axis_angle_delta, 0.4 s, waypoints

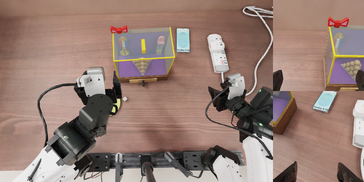R 273 -277 149, 77 24 -58, 29 -96 -1, 45. L 280 148 272, 94 4 -34, 5 -100 1, 86. Camera 63 33 785, 30 0 -95, -1 -100 -1

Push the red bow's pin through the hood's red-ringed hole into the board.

right rotation: -0.02 -0.62 0.79 0.1; gripper: 4.5
left position: -0.3 0.2 -0.4; rotation: 0.75 0.51 0.41 1.5; gripper: 8.8
